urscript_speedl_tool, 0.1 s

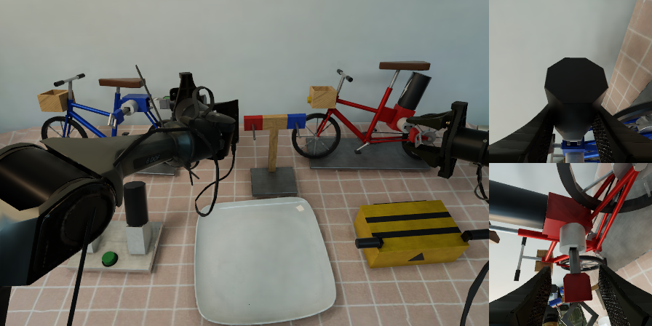R 329 415 481, -64 30 71, 8 94 -33, 47. L -142 384 551, -40 30 87, -3 94 -34, 36. Camera 541, -2 72 70, 100 2 0

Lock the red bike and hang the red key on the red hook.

speedl(in_tool([-0.013, -0.001, 0.012, 0.00, 0.00, 0.00]), a=5) # right
rq_move(148) # right
speedl(in_tool([0.000, 0.000, 0.000, 0.00, 0.00, 0.00]), a=5) # left
rq_move(255) # left
